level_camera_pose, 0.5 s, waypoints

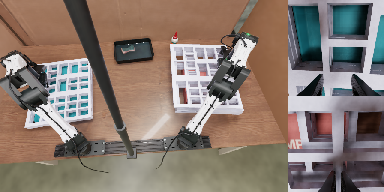R 427 732 533, 1 100 6, 100 -1 -3, 9. L -576 780 475, -4 100 5, 99 3 15, 35. Camera 873, -1 88 47, 100 1 0
R607683383501600506600499497009 L356695369496600505599503515035

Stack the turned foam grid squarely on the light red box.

R612686384500600506600500497000 L351696369499600506599500514034
